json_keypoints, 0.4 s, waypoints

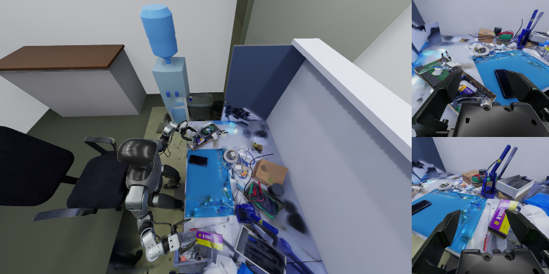R 243 -275 165, 89 38 -25, 38 -92 -4, 82. L 225 284 147, 89 -36 -27, -35 -93 9, 82. Camera 312 -196 892, 1 53 -85, 100 -1 0
{"right": {"points": [136.3, -320.2, 195.1, 223.6, -227.7, 166.8, 262.5, -321.7, 162.7]}, "left": {"points": [117.5, 327.2, 178.5, 207.0, 236.4, 151.2, 242.6, 331.4, 141.9]}}

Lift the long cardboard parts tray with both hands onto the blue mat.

{"left": {"points": [127.7, 328.4, 183.3, 218.5, 239.4, 154.4, 253.1, 335.0, 148.2]}}
